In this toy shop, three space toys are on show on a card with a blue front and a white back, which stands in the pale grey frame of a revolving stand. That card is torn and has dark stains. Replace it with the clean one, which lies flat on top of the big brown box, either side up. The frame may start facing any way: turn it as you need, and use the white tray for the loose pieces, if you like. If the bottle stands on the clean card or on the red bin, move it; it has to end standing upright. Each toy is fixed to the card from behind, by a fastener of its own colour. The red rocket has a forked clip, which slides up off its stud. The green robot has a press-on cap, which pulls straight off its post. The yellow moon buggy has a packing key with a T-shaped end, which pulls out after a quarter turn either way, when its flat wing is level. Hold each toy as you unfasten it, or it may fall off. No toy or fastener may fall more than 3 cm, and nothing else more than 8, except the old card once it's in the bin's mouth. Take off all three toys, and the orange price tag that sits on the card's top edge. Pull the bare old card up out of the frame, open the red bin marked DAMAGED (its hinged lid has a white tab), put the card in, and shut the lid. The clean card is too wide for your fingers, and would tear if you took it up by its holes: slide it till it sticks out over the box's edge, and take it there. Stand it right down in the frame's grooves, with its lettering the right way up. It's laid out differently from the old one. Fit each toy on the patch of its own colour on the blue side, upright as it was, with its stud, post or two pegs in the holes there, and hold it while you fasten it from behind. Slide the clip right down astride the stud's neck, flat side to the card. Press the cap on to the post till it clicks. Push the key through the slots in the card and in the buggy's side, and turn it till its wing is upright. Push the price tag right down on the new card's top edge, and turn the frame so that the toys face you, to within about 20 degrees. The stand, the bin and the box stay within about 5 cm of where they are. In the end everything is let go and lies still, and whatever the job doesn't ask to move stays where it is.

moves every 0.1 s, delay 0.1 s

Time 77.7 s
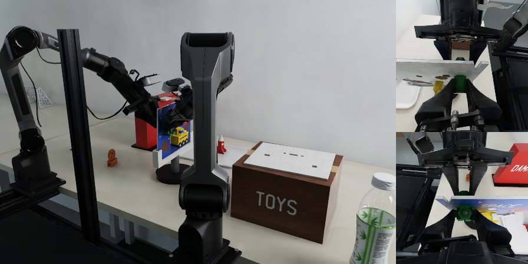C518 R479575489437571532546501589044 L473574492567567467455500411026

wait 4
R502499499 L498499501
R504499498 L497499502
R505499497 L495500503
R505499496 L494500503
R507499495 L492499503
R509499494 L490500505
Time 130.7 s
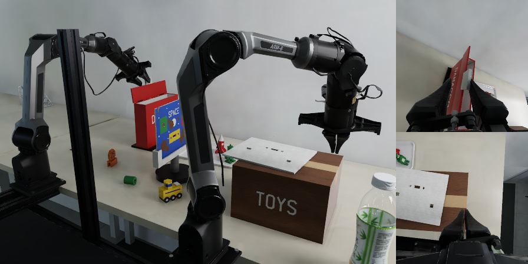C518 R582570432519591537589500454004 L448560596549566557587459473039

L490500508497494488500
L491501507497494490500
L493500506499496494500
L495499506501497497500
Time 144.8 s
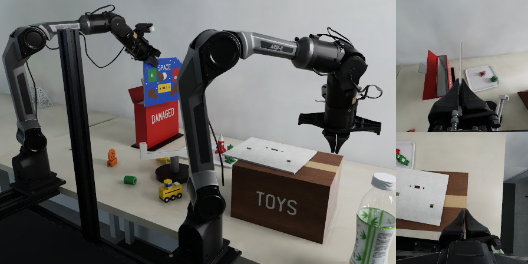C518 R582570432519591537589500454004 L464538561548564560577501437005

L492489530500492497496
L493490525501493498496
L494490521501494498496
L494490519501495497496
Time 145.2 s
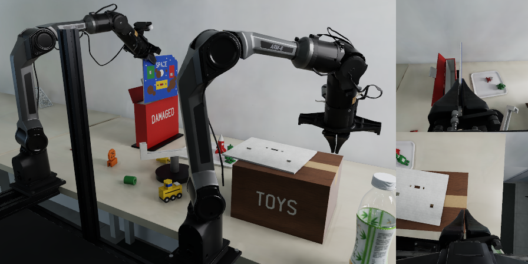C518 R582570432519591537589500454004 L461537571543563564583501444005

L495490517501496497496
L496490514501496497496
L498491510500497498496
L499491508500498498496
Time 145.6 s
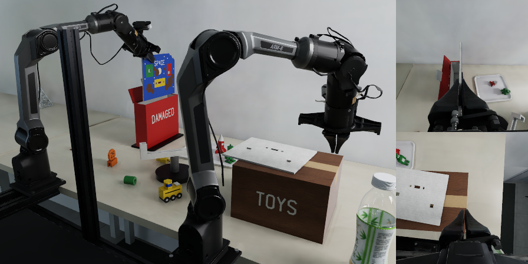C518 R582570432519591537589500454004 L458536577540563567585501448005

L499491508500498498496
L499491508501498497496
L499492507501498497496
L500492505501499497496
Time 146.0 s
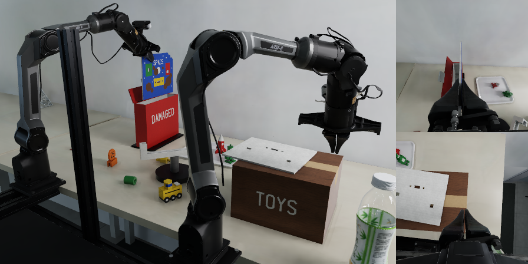C518 R582570432519591537589500454004 L457536580538563567587501450005

L501491503501499497496
L502490501
L503490500
L503491500
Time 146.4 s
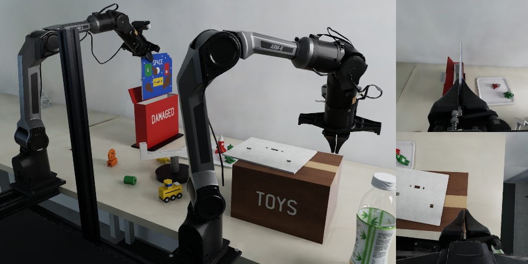C518 R582570432519591537589500454004 L457536581538563568587501451005

L503492500
L502494499
L502496499
L502498499
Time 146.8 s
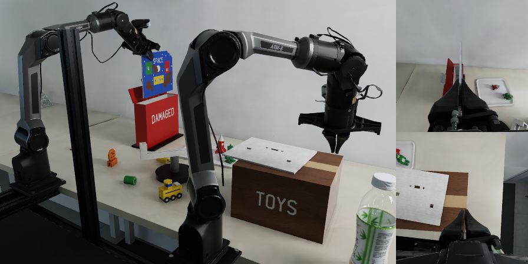C518 R582570432519591537589500454004 L457534581538562569587500451005

L501498499
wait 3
L499503499
L497505498
L496508498
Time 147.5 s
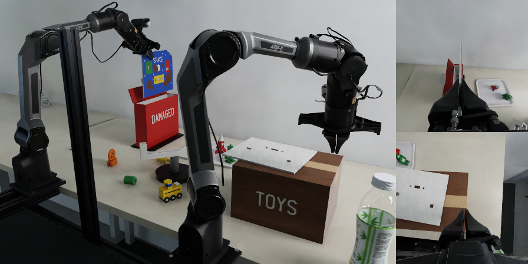C518 R582570432519591537589500454004 L457534581539561569587500451005

L497505498
L498502499
L498502500
L498503500
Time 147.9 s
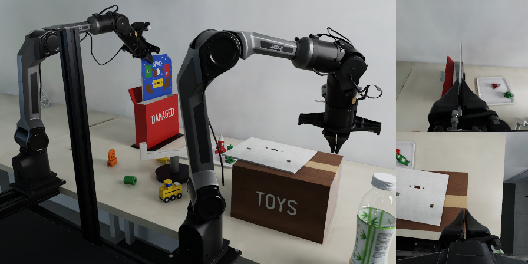C518 R582570432519591537589500454004 L457537581538563568587500451005

L499505500
L499505500
L499505500
L498504500
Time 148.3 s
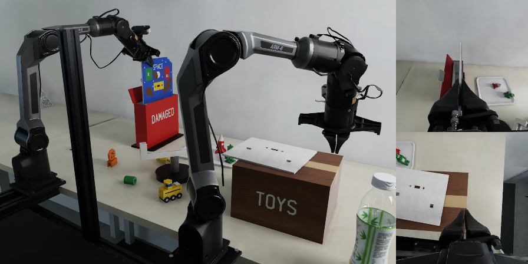C518 R582570432519591537589500454004 L457540581538563567587499451005

L498503500
L498502500
L498503500
L498504500
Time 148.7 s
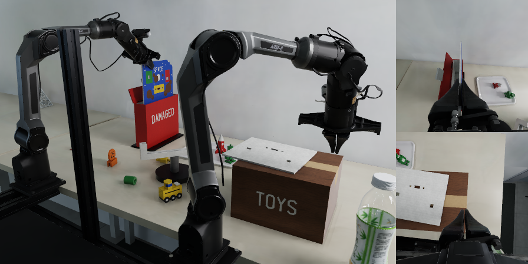C518 R582570432519591537589500454004 L457543581539563567587498451005

L498504500
L498504500
L498504500
L498504500
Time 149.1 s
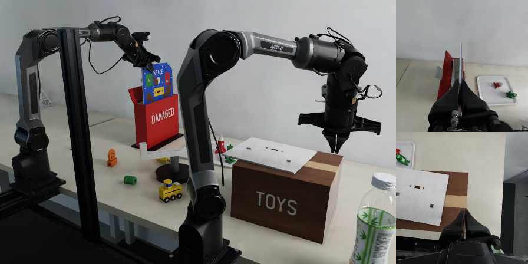C518 R582570432519591537589500454004 L457546581538563567587498451005

L498504500
L498504500
L498504500
L499504500
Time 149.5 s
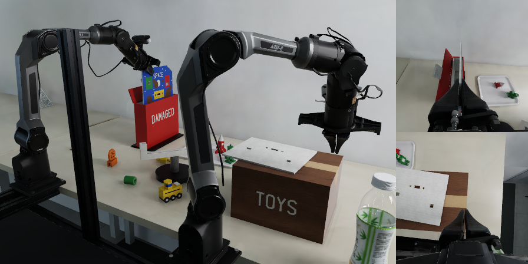C518 R582570432519591537589500454004 L457549581538563567587499451005

L499504500
L499504500
L499503500
L499504500
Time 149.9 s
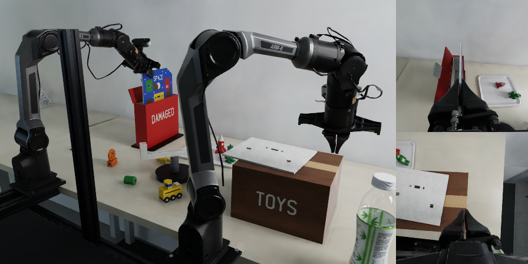C518 R582570432519591537589501454004 L457551581538563567588498452005

L499504500
L499505500
L499506499
L499507499
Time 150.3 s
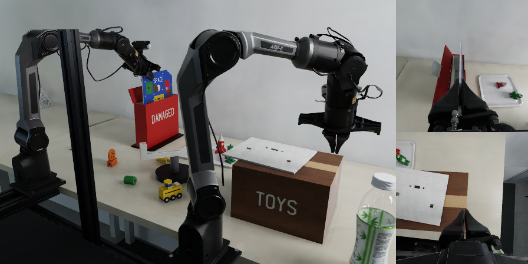C518 R582570432519591537589501454004 L456553581538563568588498452005

L499507500
L499506500
L499506500
L499507500
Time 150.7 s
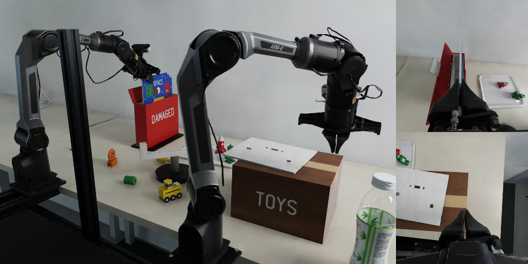C518 R582570432519591537589501454004 L456556581538563568588498452005

L499508500
L500508500
L500509500
L500509500
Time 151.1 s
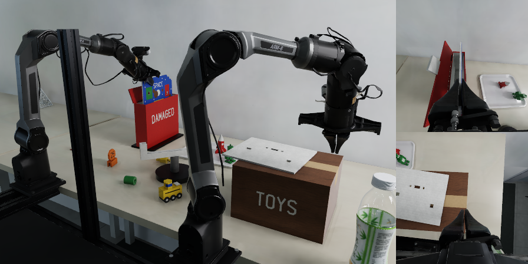C518 R582570432519591537589501454004 L456559581538562568588498452005

L500510500
L500511500
L500510500
L500508500
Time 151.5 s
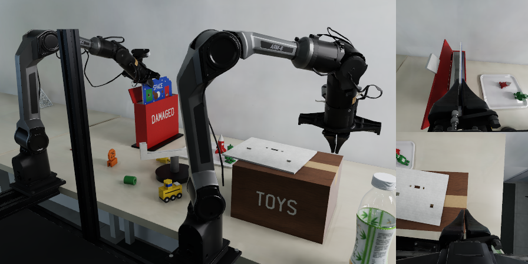C518 R582570432519591537589501454004 L456561581539562569588498452005

L500506500
L500505500
L500504500
L500504499
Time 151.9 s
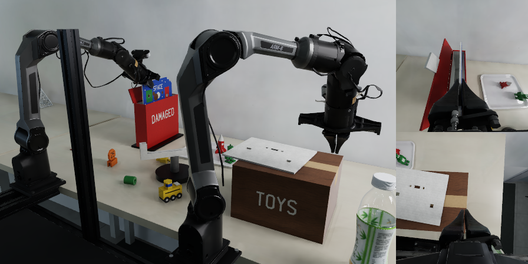C518 R582570432519591537589501454004 L456561581539562569588498452005

L500504500
L500502500
hold
hold
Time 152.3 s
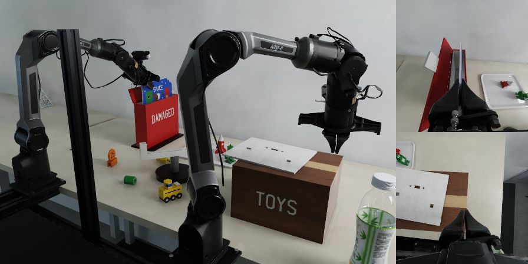C518 R582570432519591537589501454004 L456562581539562569587499452005

hold
L500500500500501501522
L500500500500501501522
L500500500500501500515
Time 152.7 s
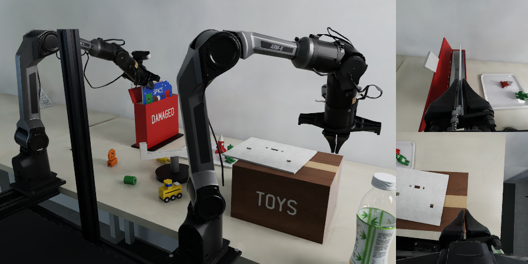C518 R582570432519591537589501454004 L456562581539562569587499451018

hold
hold
hold
hold
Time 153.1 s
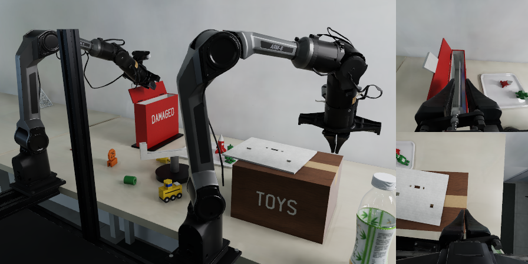C518 R582570432519591537589501454004 L456562581539561569587500451026

hold
hold
L494485497500499500500
L488470494
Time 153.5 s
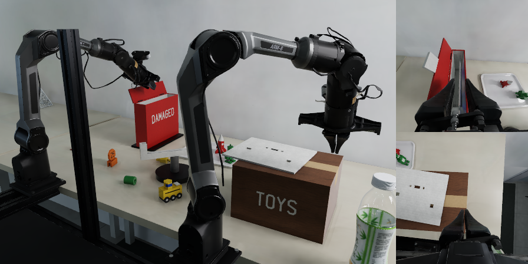C518 R582570432519591537589501454004 L456562581539562568587499451026

L480466505500497500500
L475464517502496499500
L473469524503495499500
L475475529502497499500
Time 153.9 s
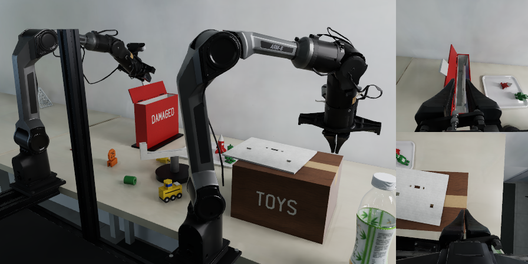C518 R582570432519591537589501454004 L450554584537561570588499453026

L479478533502498500500
L482483534
L488505528497501502500
L492525522493504504500
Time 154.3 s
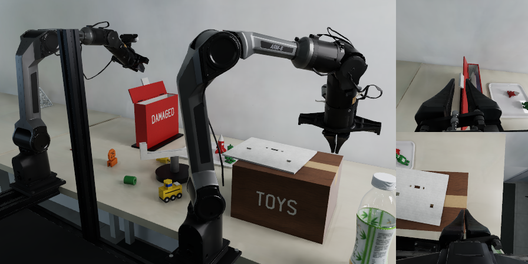C518 R582570432519591537589501454004 L443547595536558573590500456026

L496533516491505505500
L503536506493504504500
L509534498495503502500
L520516490
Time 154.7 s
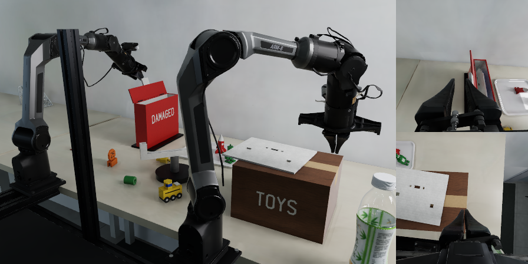C518 R582570432519591537589501454004 L441557601536565567588500453026

L532503483
L533494482
L534494480
L535498479
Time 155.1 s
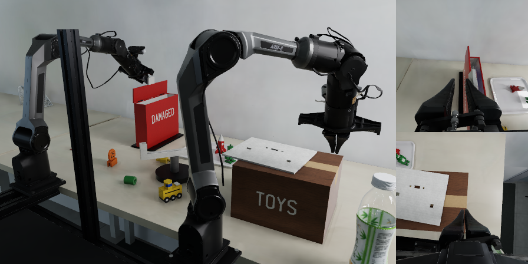C518 R582570432519591537589501454004 L449559596537566565587500451026

L531501482
L531509482
L531516483
L526517486
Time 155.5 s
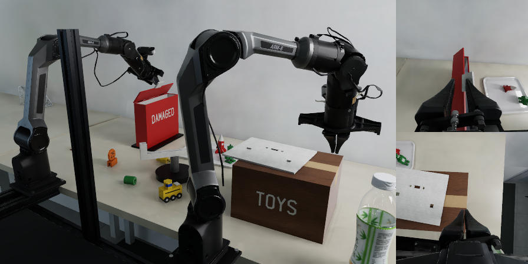C518 R582570432519591537589501454004 L459561590537566565587500451026

L523526488
L520534489
L516531491
L510520494
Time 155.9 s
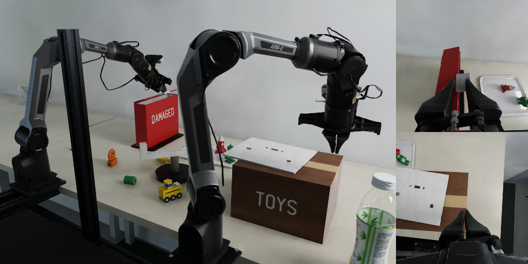C518 R582570432519591537589501454004 L466569586536567565588500452026

L505508497
L503501499
L503499499
L502483499501502500500
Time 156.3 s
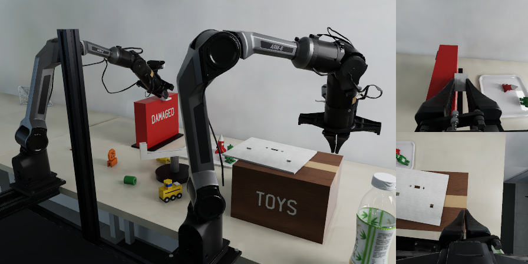C518 R582570432519591537589501454004 L468573586536567565588500452026

L502467498502503500500
L503466495507509503500
L503470492511513504500
L505479487514517505500
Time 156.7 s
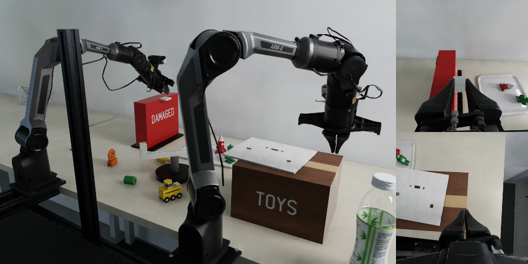C518 R582570432519591537589501454004 L469567585538565565585503447026

L508486482515518505500
L511491476515519506500
L514492472514520506500
L515492468515521506500
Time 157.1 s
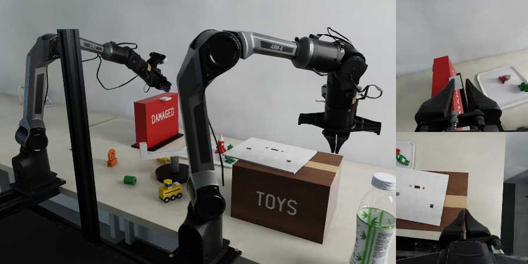C518 R582570432519591537589501454004 L471564579548559566572517433026

L516493466515521505500
L517496463514520504500
L517497462513520504500
L518498460513520504500
